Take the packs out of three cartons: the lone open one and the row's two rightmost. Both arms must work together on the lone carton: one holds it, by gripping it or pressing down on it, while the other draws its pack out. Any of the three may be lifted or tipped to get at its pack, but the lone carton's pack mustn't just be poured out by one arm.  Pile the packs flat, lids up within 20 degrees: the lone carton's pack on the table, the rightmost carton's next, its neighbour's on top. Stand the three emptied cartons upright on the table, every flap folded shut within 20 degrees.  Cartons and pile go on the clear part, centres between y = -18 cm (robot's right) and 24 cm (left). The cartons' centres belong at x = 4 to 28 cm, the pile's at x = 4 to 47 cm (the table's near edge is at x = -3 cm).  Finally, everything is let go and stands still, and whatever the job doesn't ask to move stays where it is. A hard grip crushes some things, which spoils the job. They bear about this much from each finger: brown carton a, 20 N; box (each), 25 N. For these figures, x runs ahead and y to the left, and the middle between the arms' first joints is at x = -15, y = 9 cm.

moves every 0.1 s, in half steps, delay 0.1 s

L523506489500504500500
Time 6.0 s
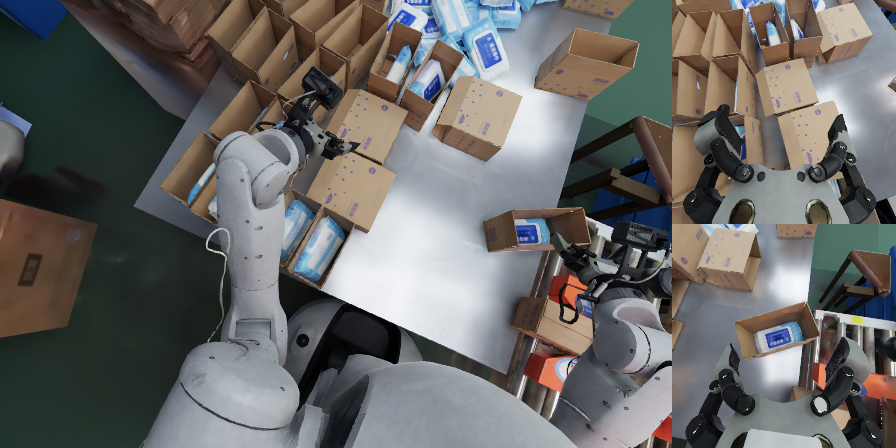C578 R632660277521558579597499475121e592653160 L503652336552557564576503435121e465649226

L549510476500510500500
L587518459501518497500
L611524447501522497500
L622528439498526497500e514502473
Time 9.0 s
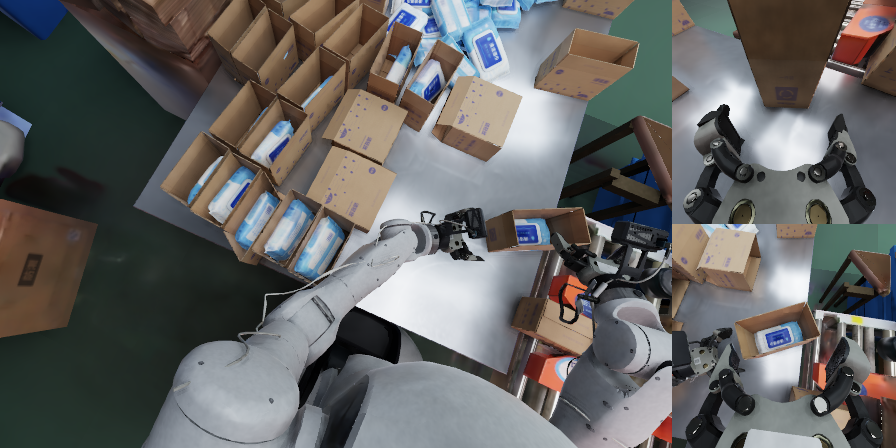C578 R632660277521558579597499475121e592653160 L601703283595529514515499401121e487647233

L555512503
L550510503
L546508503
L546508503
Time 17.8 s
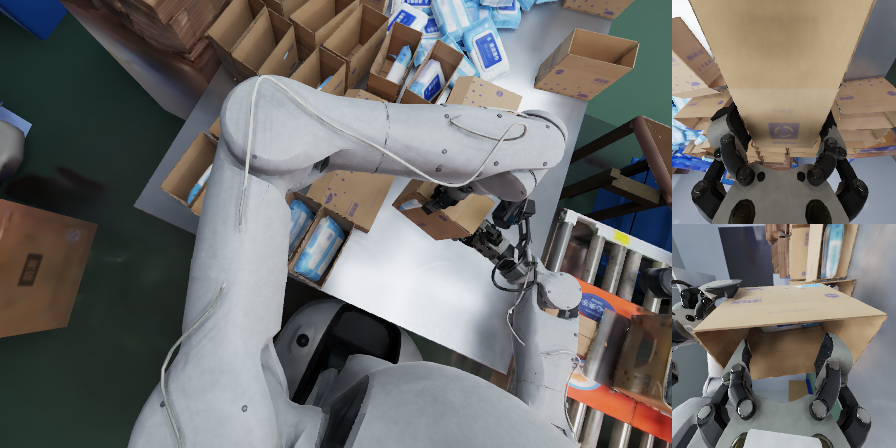C578 R567669293426499567499600500092e593653176 L555657300494599513438507422099e485578291

R492500507 L504494500508500509490
L506494494507502512490
L506492494510500513490e547456485
L509492495510500513490e552446482
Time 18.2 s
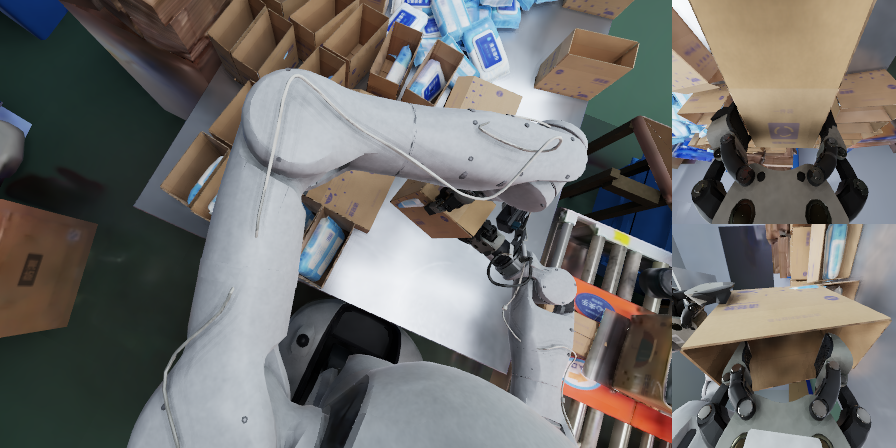C578 R566669293426499567499600501092e592653178 L556655299487597518438506422099e492573289

L504488502512500514490
L502494503509498508490
Le510490494
hold
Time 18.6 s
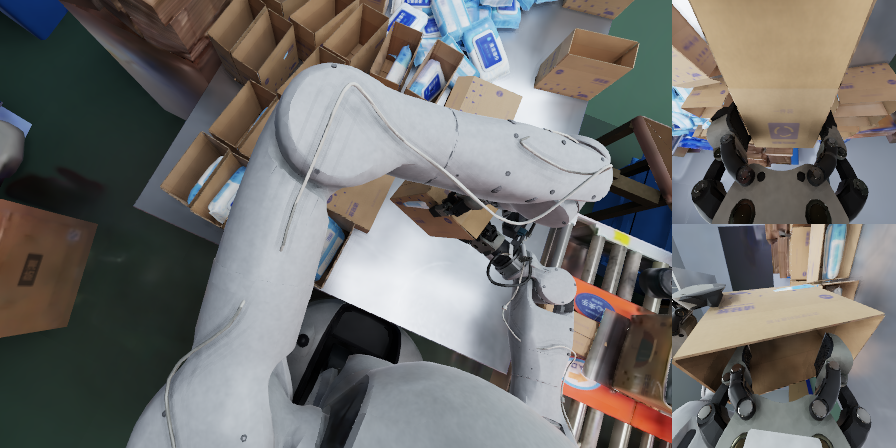C578 R566669293426499567499600501092e592653178 L557654299481595524437506422099e498567287

hold
hold
R497496499
R497496499
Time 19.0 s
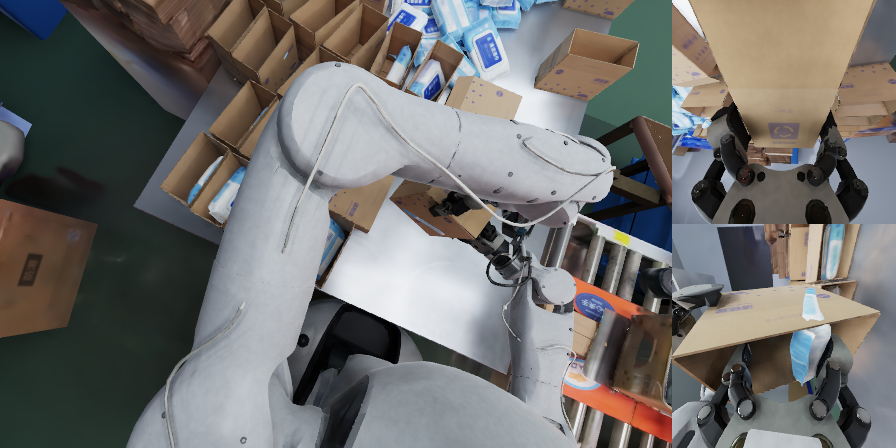C578 R566670293426500567500600500092e592653178 L557654299481595524437507422099e498566287

hold
hold
hold
R498512501494498494474
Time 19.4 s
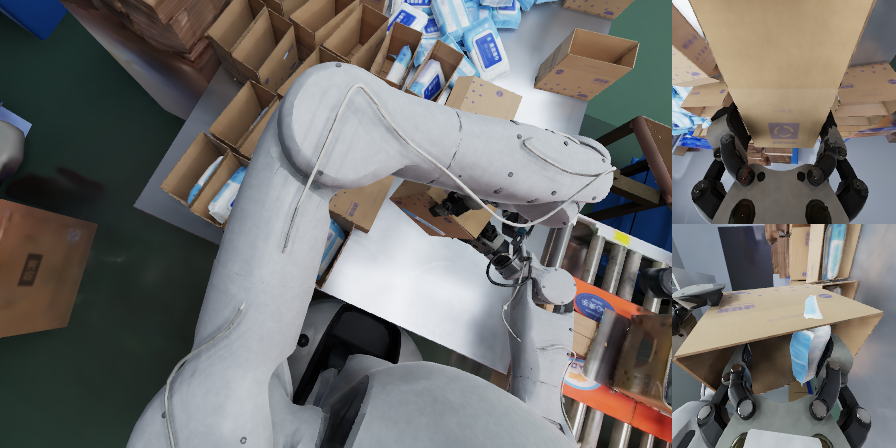C578 R566669293426499567500600501092e592653178 L557654299481595524437507422099e498566287

R498524501490498487474
R499528503489500485460
R499528503488500486472
R500518500492500491460
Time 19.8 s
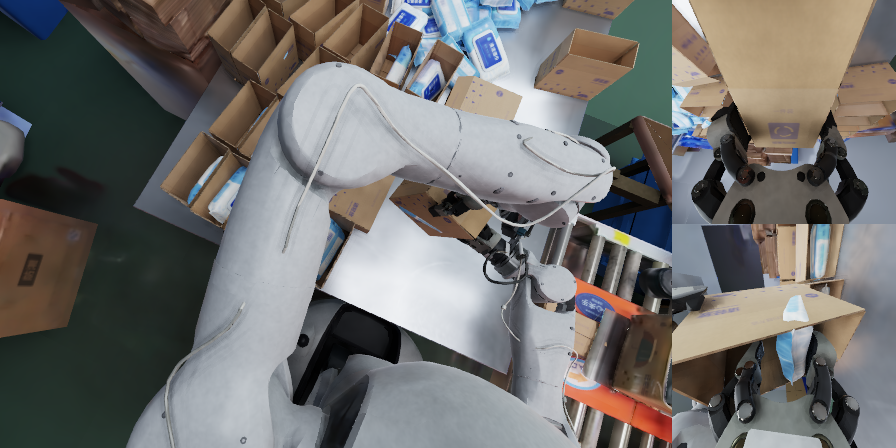C578 R565675294426511566508599492045e593653178 L557654299480595524437507422099e498566287

R501504502500500496460
R503500501502500499468
R503502501500500500470
R503500501499500498470
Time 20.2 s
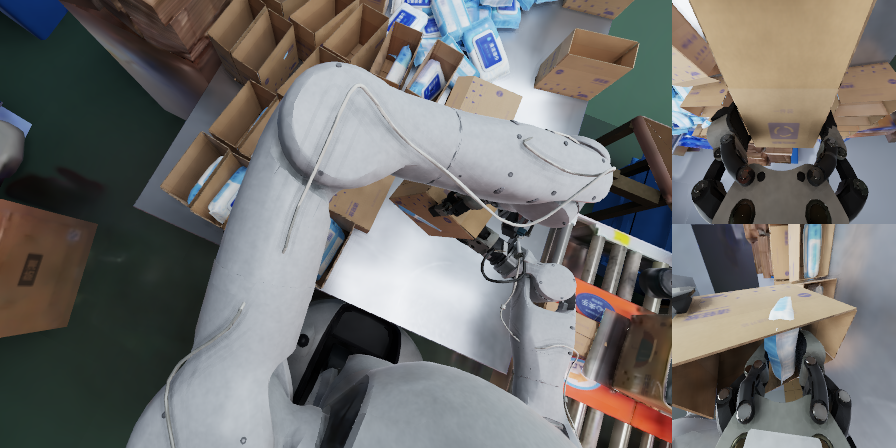C578 R565676294426513566509599492031e593653178 L557654299480595524437507422099e498566287

R503500501499500498470
hold
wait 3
R515498486
R531494473
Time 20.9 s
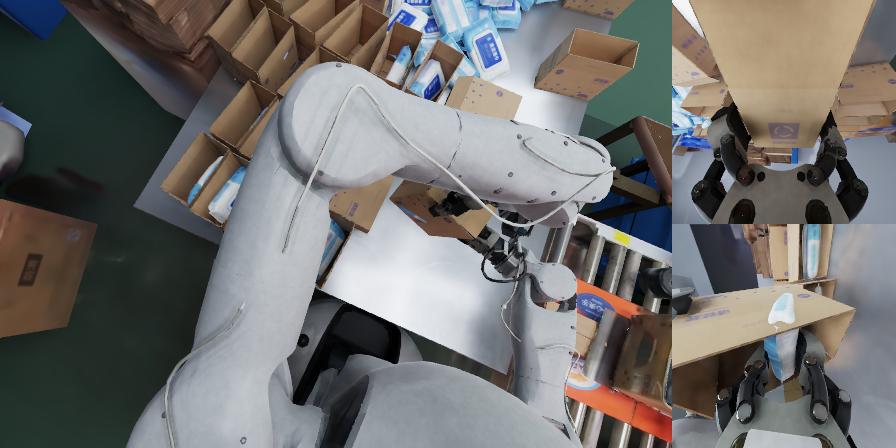C578 R566675293426513566510599491031e595653176 L557654299480595524437507422099e499565286

R559490454499502498490 Le510470490
R574488441496502498490 Le514462488
R583488436495502496490 L495496507
R582488434497500495490
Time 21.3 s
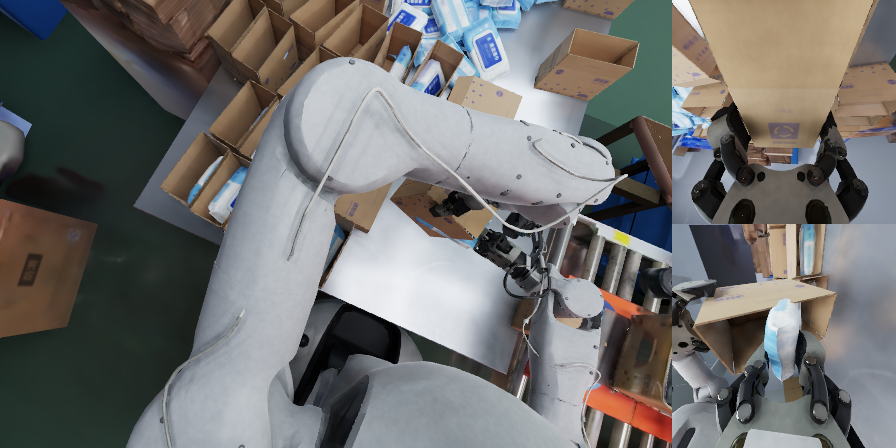C578 R579673283426515566511599490031e599653169 L557654299480595524437507422099e500562285

R582488434 Le514464485
R582488434495502496490 Le518456480
R577492449499502487490e558474448 L490490506500498496490
R570492462505502476490e562470455 L485488502494496490490
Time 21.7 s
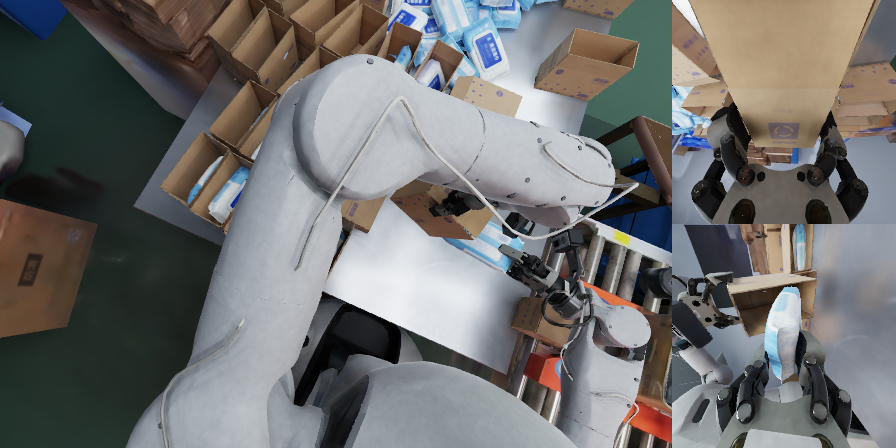C578 R594670271428519566516598489031e607650160 L557653299482595523438507422099e499558284

R554502489512500454490 L479480503492492482490
R541504518521500437490 L474474503490490476490e425460506
R532498535525500432490 L470476501491490473490e415464505
R529498538527500431490 L469480499491488473490
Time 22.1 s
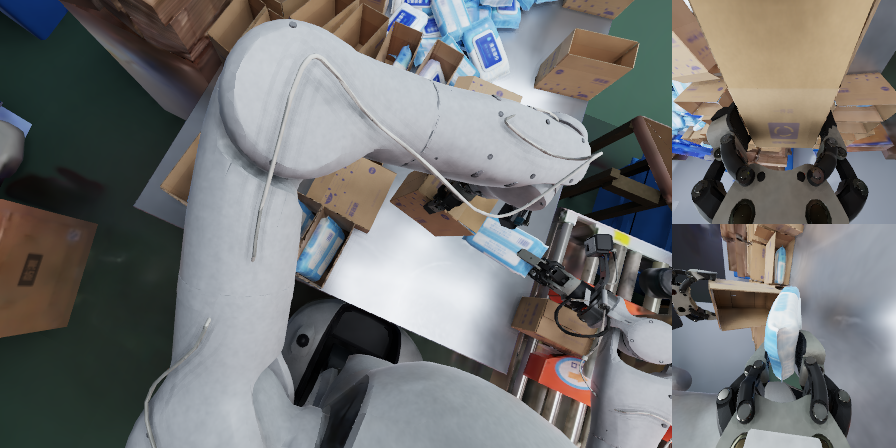C578 R605672273440539571554584500031e615646155 L552649300496598518444512418099e486555286

R529498538527498431490 L474490492490488471490
R528498540527498431490 L481496488489488469490
R525500539526496429490 L483502480489488469490
R519504537522494430490 L485506479489488469490
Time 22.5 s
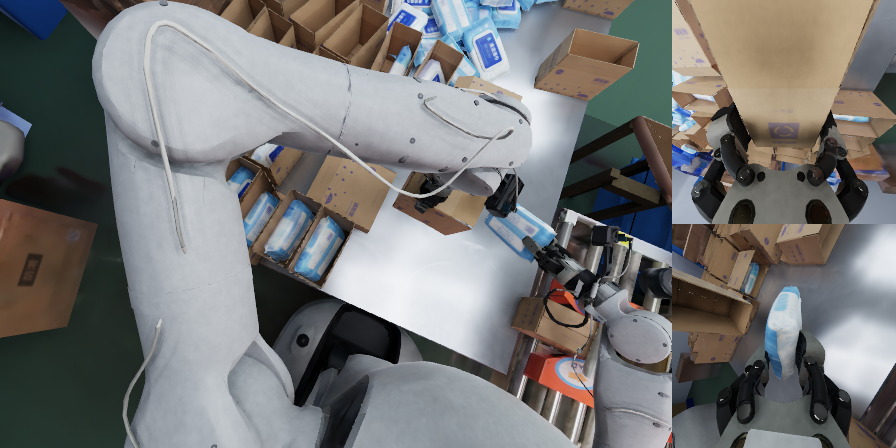C578 R612674281464550579589543513031e617645155 L548648299515598513456519412099e467555287

R518510538520492431490 L487510473488488468490
R516512539517490430490 L487514473488486468490e418534490
R513518539513488430490 L487518470488488468490e420538486
R511518540510488429490 L493520467487488466490
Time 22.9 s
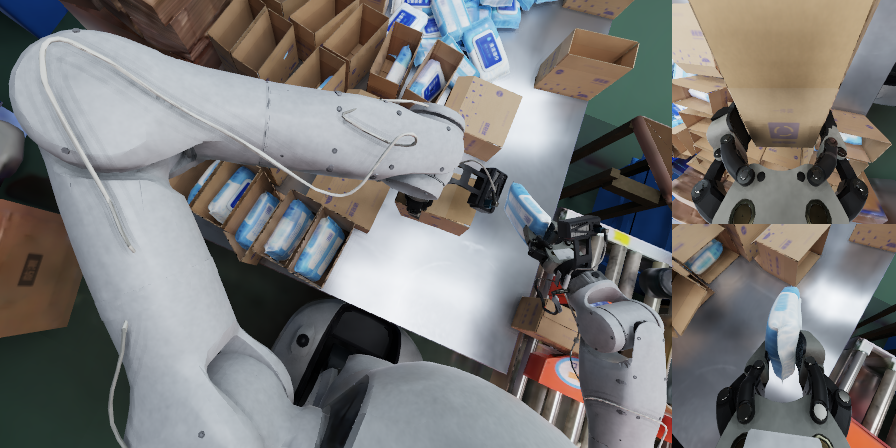C578 R617677289487553583597490522031e620644158 L545650296537592511470523407099e451561285

R510524541505486430490 L492520466487488466490
R505528541503486429490 L489520465488488468490
R505532541500486428490 L491520464488488468490
R501534541497484428490 L491520464487488466490
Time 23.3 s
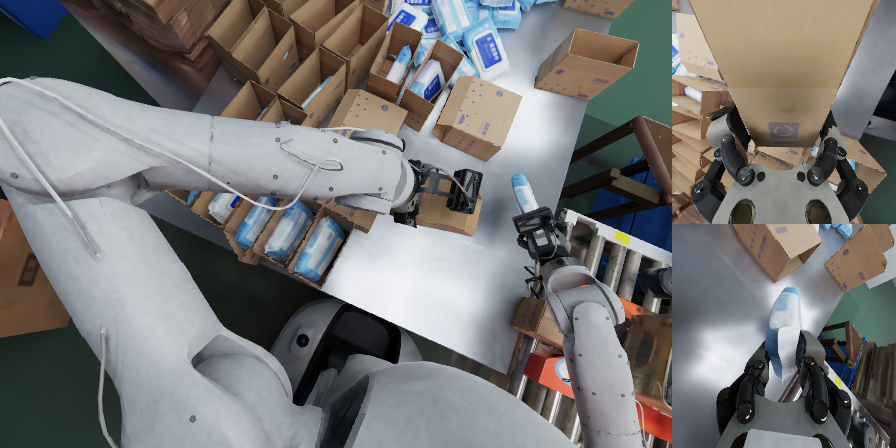C578 R621683297508554584575441530031e622643165 L543653293556582512485524404099e436569280

R501534541497484428490 L491520464485488467490
R501536541497484428490 L492520466485488467490
R499538538495486436490 L493518465487488466490
R499538535496488445490 L492518463487488466490e463532468
